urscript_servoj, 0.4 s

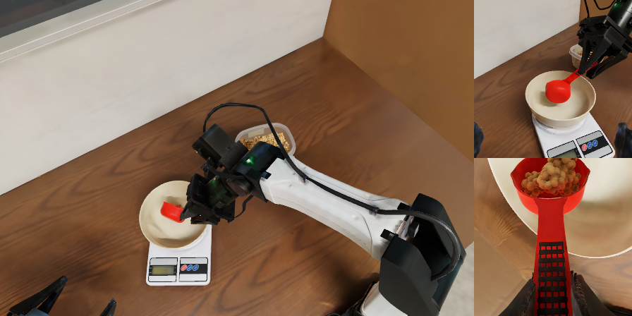R joints 17 101 80 -43 -36 68, 368 -33 176, 15 66 -74, -62 -51 -59, 20. L joints 14 67 43 -12 66 33, 311 173 262, 55 -80 -24, -82 -57 0, 88. Camera 146 -7 792, 40 -27 -88, -55 -84 0
servoj([0.2921, 1.7704, 1.3943, -0.7492, -0.6365, 1.1885]) # right
rq_move(199) # right
servoj([0.2491, 1.1667, 0.7579, -0.2043, 1.1466, 0.5687]) # left
rq_move(5) # left

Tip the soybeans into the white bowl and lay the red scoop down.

servoj([0.1972, 1.8945, 1.4788, -0.8434, -0.9277, 1.2478]) # right
rq_move(255) # right
rq_move(4) # left
